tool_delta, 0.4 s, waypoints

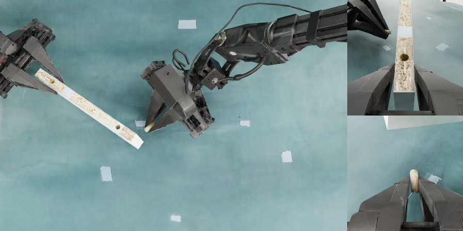R -55 764 151, -66 52 -55, -63 1 77, 6. L -226 724 221, 81 10 -58, -58 1 -81, 16. Camera 797, -1 98 22, 100 1 0

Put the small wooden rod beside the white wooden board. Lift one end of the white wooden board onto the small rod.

R502498507500500500494 L500500499500500500484
